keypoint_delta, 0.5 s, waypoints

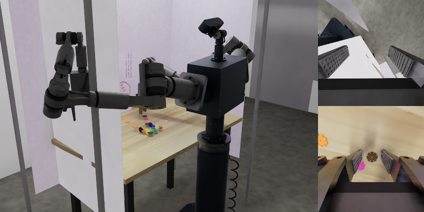R -105 803 2109, -7 100 4, 45 0 89, 43. L -294 529 1296, 0 100 1, -97 0 -22, 81. Camera 840, 0 34 94, 100 0 0

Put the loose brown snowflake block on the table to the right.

R513521498497500496501500504 L500500500
